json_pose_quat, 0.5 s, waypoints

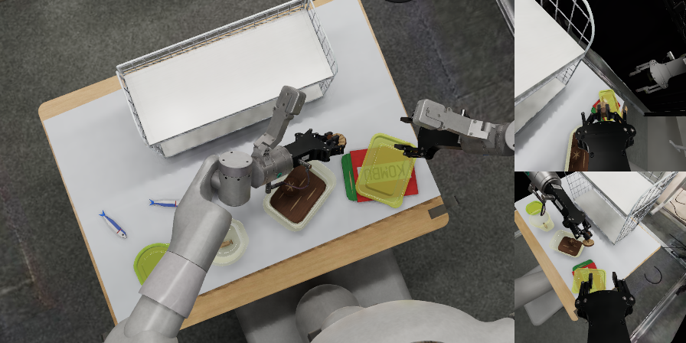R 326 -249 193, 38 52 -76, 80 -59 0, 48. L 376 -113 155, 5 -82 -58, -68 -45 58, 11. Camera 285 88 1378, 7 -3 -100, -38 -92 0
{"right": {"position": [0.326, -0.249, 0.193], "rotation": [0.157, -0.838, -0.422, -0.308], "gripper": 0.048}, "left": {"position": [0.376, -0.113, 0.155], "rotation": [0.419, 0.831, -0.314, 0.189], "gripper": 0.011}}

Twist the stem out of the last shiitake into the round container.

{"right": {"position": [0.322, -0.222, 0.200], "rotation": [0.179, -0.821, -0.408, -0.356], "gripper": 0.062}, "left": {"position": [0.362, -0.066, 0.190], "rotation": [0.541, 0.807, -0.202, 0.121], "gripper": 0.000}}
